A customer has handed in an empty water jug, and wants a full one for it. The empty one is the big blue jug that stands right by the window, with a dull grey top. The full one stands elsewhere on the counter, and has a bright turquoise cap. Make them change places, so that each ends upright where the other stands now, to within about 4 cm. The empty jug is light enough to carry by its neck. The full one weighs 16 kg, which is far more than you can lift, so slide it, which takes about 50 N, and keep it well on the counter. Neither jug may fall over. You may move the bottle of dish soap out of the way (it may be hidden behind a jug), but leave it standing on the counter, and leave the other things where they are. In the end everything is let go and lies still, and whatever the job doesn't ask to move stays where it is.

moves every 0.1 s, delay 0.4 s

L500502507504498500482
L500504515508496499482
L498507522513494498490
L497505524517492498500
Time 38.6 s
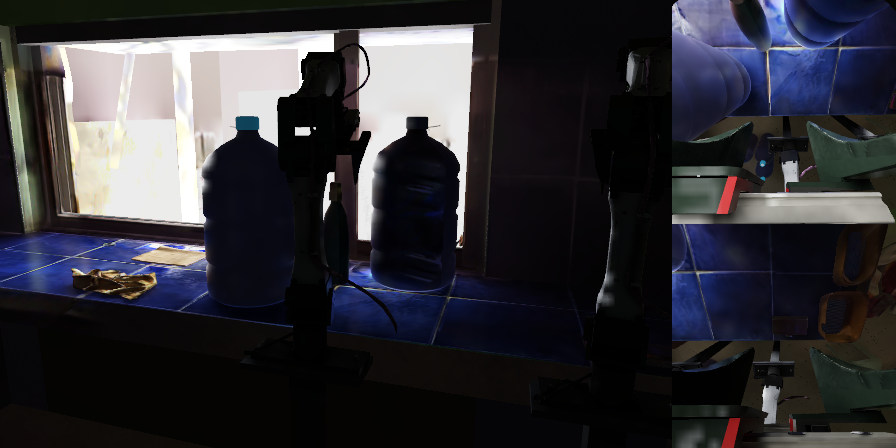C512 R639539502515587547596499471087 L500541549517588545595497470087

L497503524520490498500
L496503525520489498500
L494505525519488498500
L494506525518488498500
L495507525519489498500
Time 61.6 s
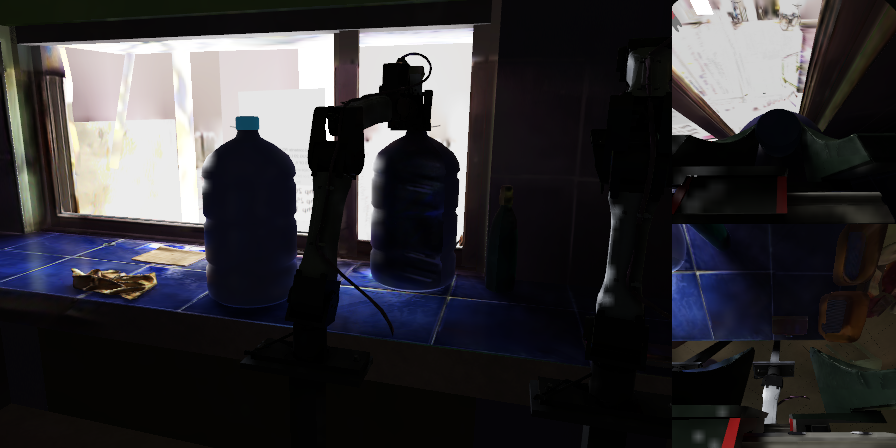C512 R639539502515587547596499471087 L555513610546506588589498454057

L497471494507499496490
L497471493507499496490
L497471494507499497490
L496472494507500497490
L497473494506500497490
L498475493506501497490
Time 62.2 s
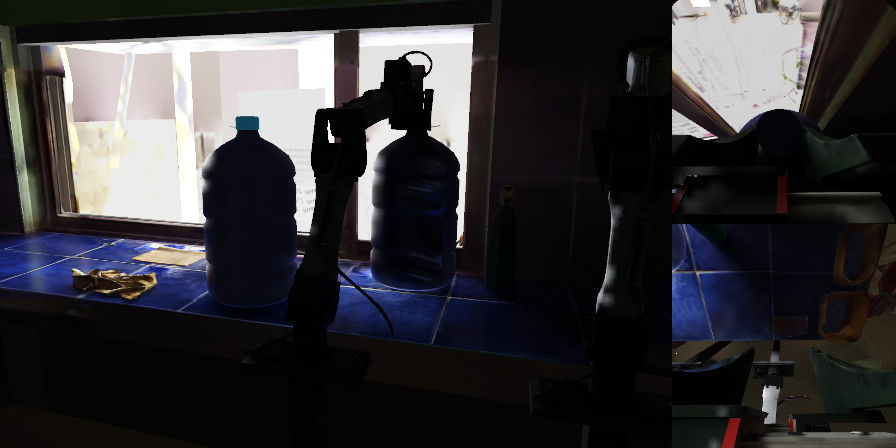C512 R639539502515587547596499471087 L555513611546509588589498454057

L498479493505501498490
L498486494503501499490
L498489494
L498490494
L498490494
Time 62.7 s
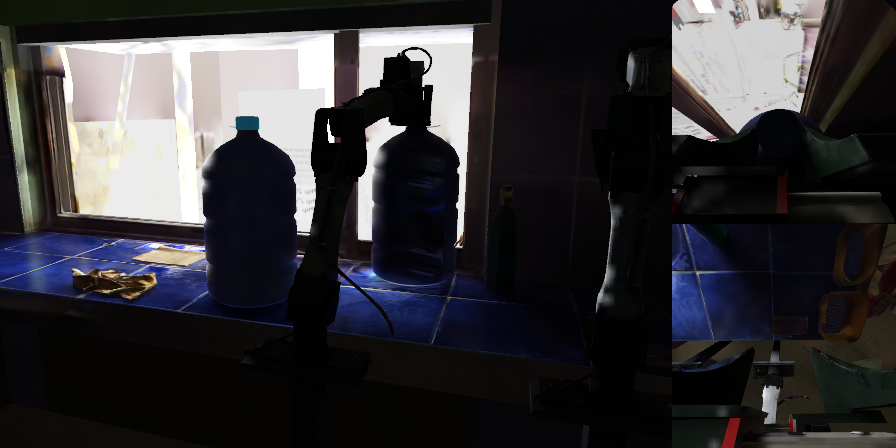C512 R639539502515587547596499471087 L554509611545505589589498455057

L498492495
L498492495
L498492484
L498492474500502500490
L496497463
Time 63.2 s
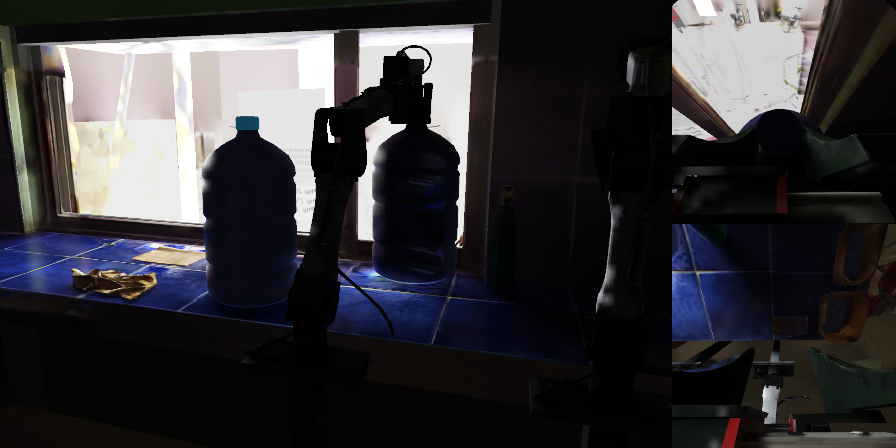C512 R639539502515587547596499471087 L554508611545504589589498455057

L500505458497503501490
L504516468495503502490
L506523472494503502490
L506530472493503503490
L507532468492504504490
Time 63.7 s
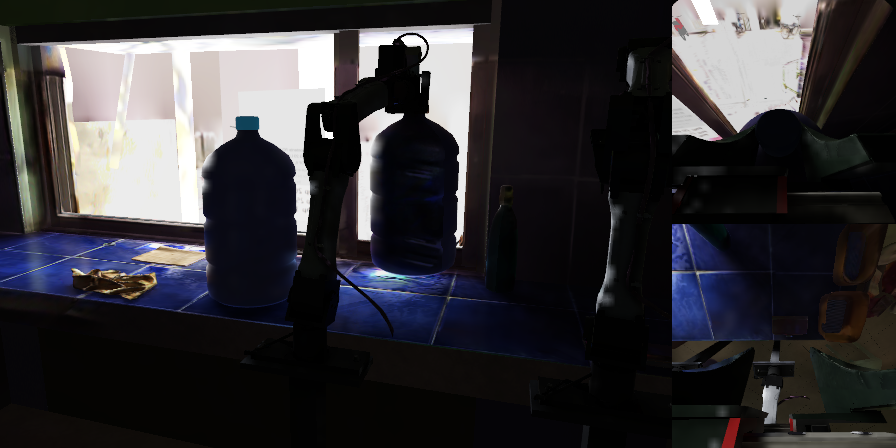C512 R639539502515587547596499471087 L552500601546500589589499454057

L507528480493503503490
L510524479494503503490
L513525477494504503490
L517530470493505504490
L514531481493504504490
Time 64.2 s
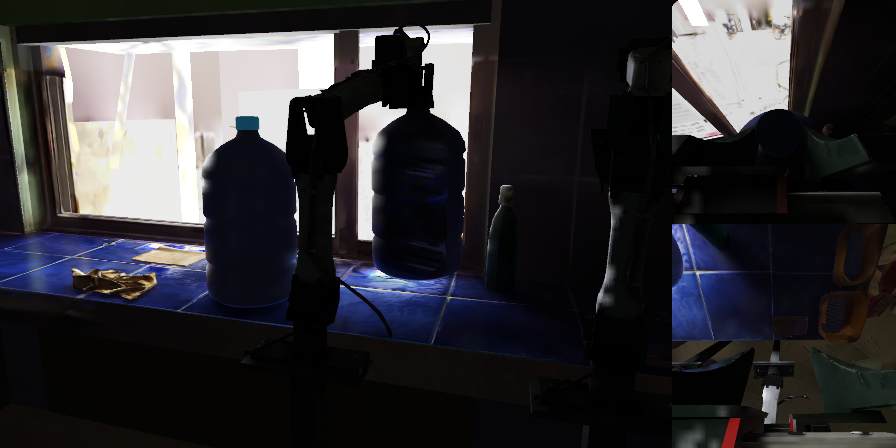C512 R639539502515587547596499471087 L552498584552500585585499448057

L519532483493505504490
L524533483493506505490
L529536478492508505490
L525535486493506505490
L528534487493507505490
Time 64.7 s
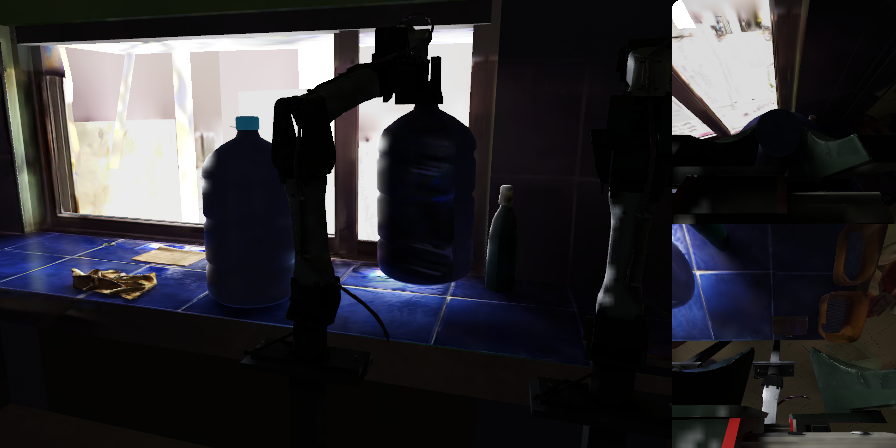C512 R639539502515587547596499471087 L555495569558499581581499442057

L533535487493508505490
L539536482493510506490
L532536489493508506490
L533536489494508506490
L537537487494509506490
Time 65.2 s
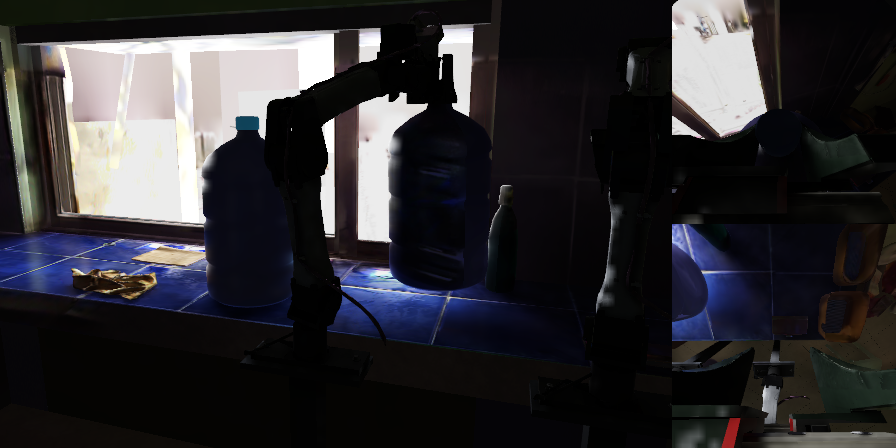C512 R639539502515587547596499471087 L561495558566500575575499434057

L543538482494511506490
L536537490494508506490
L538538490494509506490
L542540488494510507490
L544541488494510507490
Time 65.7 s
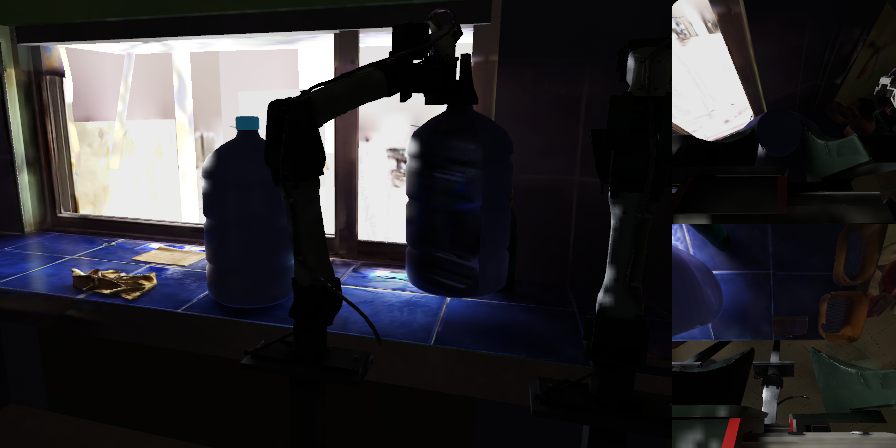C512 R639539502515587547596499471087 L571496548575500566566499425057

L545547490494510508490
L543552495494508508490
L539556500494506509490
L535561503493505510490
L532563506493504511490
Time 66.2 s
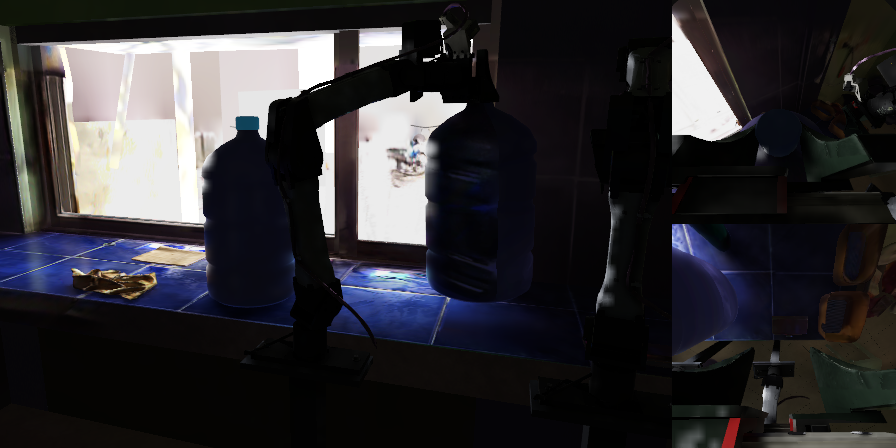C512 R639539502515587547596499471087 L579494538583498556556499417057

L529561506493503510490
L527557506494503510490
L524554505494502509490
L522553506494502509490
L521552506494501509490
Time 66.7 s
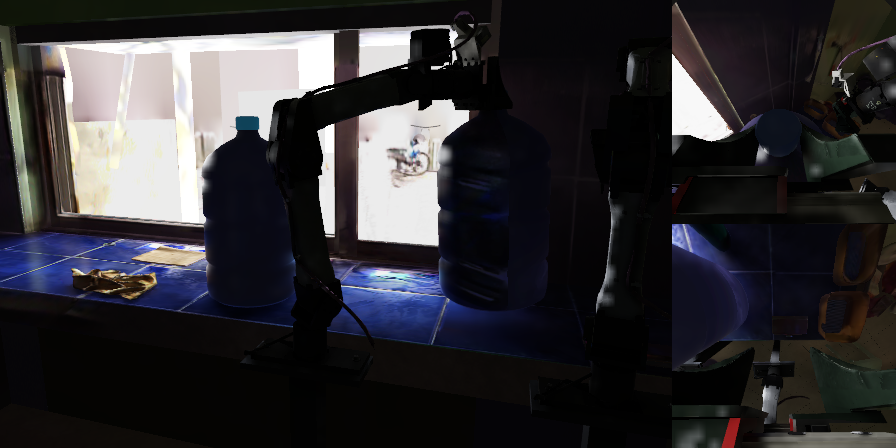C512 R639539502515587547596499471087 L585499535586497550550499414057

L519551506495501508490
L518547505495501508490
L516543505495501508490
L515539504495501508490
L515538504495501507490
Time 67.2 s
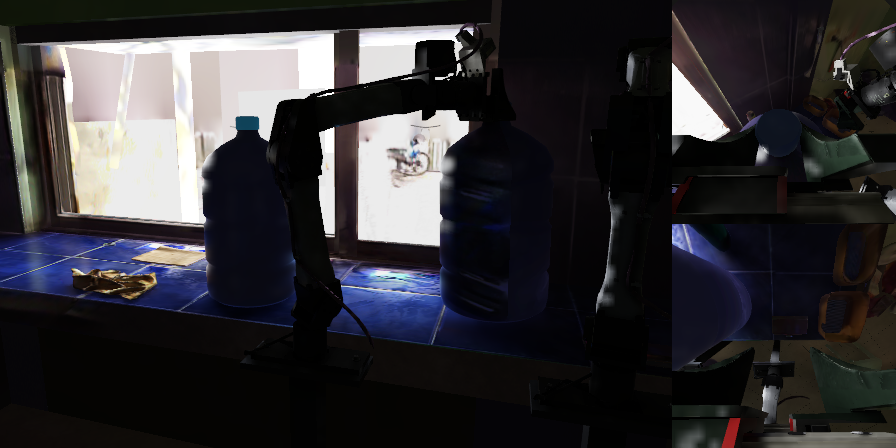C512 R639539502515587547596499471087 L587504535587499549549499413057

L515539505495501507490
L515539504495501507490
L513535504495501507490
L512526504496501505490
L508516503497500503490
L504509501
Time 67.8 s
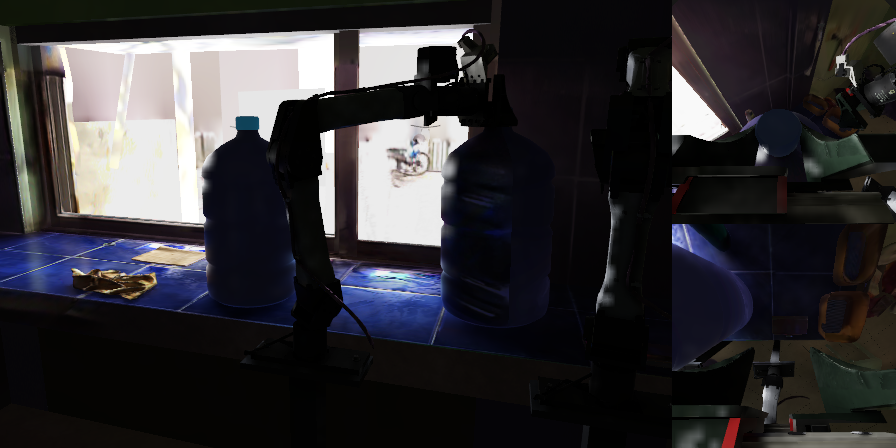C512 R639539502515587547596499471087 L588508535587500549549499413057

L503509501
L503509501
L503509501
L503508501
L503508501
L503508501
L503508501
L502508501
L502508501
L502508501
L502507501
L502507501
L502507501
